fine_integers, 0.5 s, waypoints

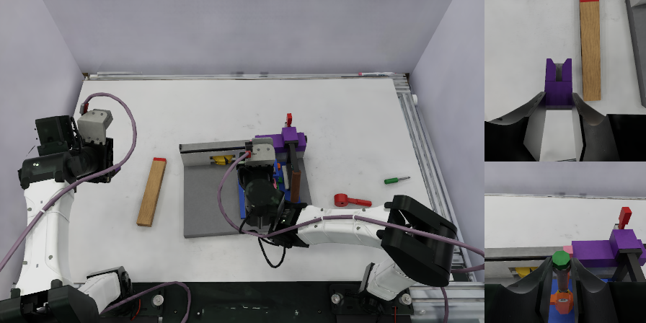R 302 -17 223, 100 5 -1, 5 -100 -1, 20. L 269 338 202, 64 -10 -77, -17 -99 -1, 27. Camera -168 9 954, 52 0 -86, -1 -100 0
30178,-1669,22279,-22059,-513,-21796,1962,26892,33799,20249,28985,-2491,10574,2748

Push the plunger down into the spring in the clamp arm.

30244,-1654,21490,-22084,-689,-21930,0,26868,33849,20227,28970,-2617,10661,0
